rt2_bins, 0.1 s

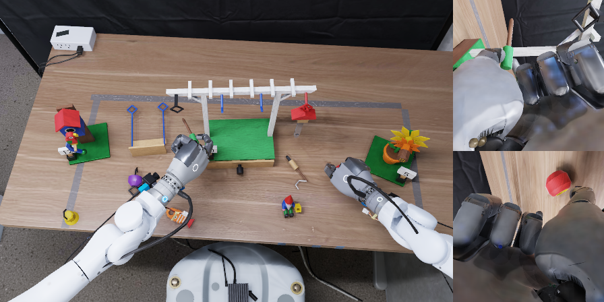R 475 -286 75, 52 -26 -81, -72 -64 -26, 56, tips -52 -132 238, -49 -198 238, -20 -146 137, 1 -146 132, 19 -154 122. L 523 140 161, 88 21 -43, 43 -75 50, 12, tips -30 159 229, -31 180 231, -8 146 136, 12 148 130, 31 153 121. Camera 26 25 1133, 43 2 -90, 5 -100 0

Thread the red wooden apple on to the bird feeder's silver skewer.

0 130 127 126 130 129 128 99 128 128 128 128 128 128 128 128 128 128 128 128 128 128 128 128 128 128 128 128 128 255 128 128 128 128 128 128 128 128 128 128 128 128 128 128 128
